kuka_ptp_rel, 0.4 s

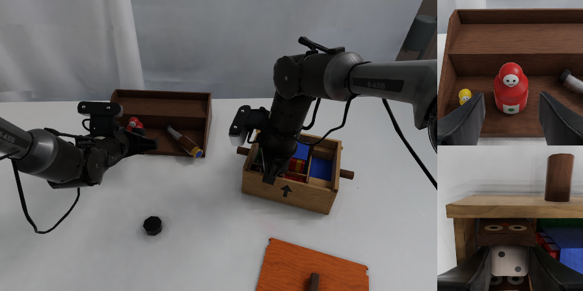R joints 7 128 -97 3 58 -50, 421 -104 49, 8 9 -99, 95 -32 5, 29. L joints -8 125 -59 -17 -35 9, 521 195 60, 89 -7 -44, -8 -100 0, 49. Camera 16 -10 485, 74 1 -67, 1 -100 -1

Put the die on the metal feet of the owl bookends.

R: PTP_REL {A1 -0.06, A2 -0.12, A3 -0.15, A4 -0.01, A5 0.12, A6 -0.04}
R: GRIP(41.8)
L: PTP_REL {A1 0.34, A2 2.75, A3 -2.92, A4 1.74, A5 -0.27, A6 -1.47}
L: GRIP(49.7)
